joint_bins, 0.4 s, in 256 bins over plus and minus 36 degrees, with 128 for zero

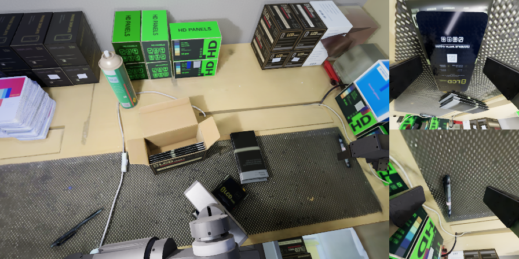R joints 160 -70 52 59 44 -108 27, 512 -475 59, 12 -2 -99, 13 99 0, 86. L joints -133 -111 161 -82 -30 99 149, 381 0 35, 16 -19 -97, 77 64 0, 86. Camera 334 91 630, 46 -6 -89, -5 -100 4

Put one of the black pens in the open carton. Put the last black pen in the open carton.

128 128 128 128 128 128 128 255 122 126 124 125 124 135 127 255
